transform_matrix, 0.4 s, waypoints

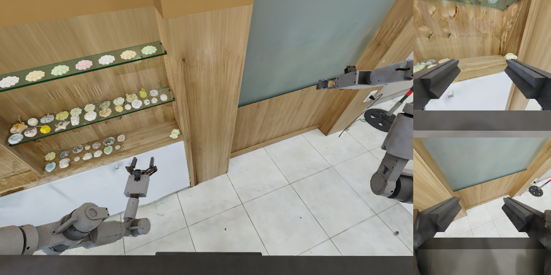R 738 -465 506, 73 -2 -68, -2 -100 1, 74. L 668 330 120, 100 1 -3, 1 -100 0, 74. Base. Camera 106 2 967, 64 1 -77, 0 -100 -1
right matrix: 0.681 -0.017 0.732 0.738 -0.003 -1.000 -0.021 -0.465 0.732 0.012 -0.681 0.506; gripper: 0.074
left matrix: 0.034 0.011 0.999 0.668 -0.004 -1.000 0.011 0.330 0.999 -0.004 -0.034 0.120; gripper: 0.074
base: 0.000 0.000 0.000

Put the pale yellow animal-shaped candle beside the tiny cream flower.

right matrix: 0.681 -0.018 0.732 0.738 -0.001 -1.000 -0.024 -0.465 0.733 0.016 -0.680 0.506
left matrix: 0.040 0.016 0.999 0.668 -0.007 -1.000 0.016 0.331 0.999 -0.008 -0.040 0.120
base: 0.018 -0.002 -0.039
